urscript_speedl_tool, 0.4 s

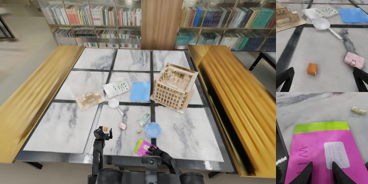R 82 1162 410, -69 53 49, 57 -1 82, 30. L -280 1049 552, 5 36 93, 100 -2 -5, 99. Camera 1182, 0 73 69, 100 0 0

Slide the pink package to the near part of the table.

speedl(in_tool([0.035, -0.020, 0.057, 0.09, 0.00, -0.03]), a=5) # right
rq_move(179) # right
speedl(in_tool([0.000, 0.000, 0.000, 0.00, 0.00, 0.00]), a=5) # left
rq_move(3) # left
